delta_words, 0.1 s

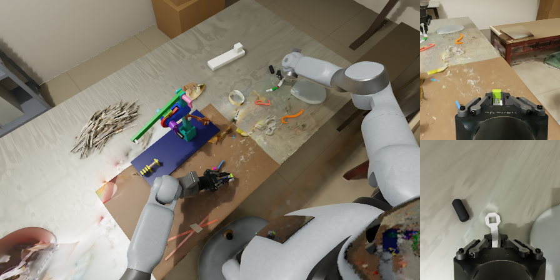R 402 946 830, 17 86 47, 94 0 -35, 14. L 85 901 267, 80 50 33, 39 0 -92, 16. Camera 960, 0 90 44, 100 0 0

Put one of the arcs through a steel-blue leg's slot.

R left 2 down 1 near 1 tipaway 0 close 14 L right 0 tipaway 0 close 16
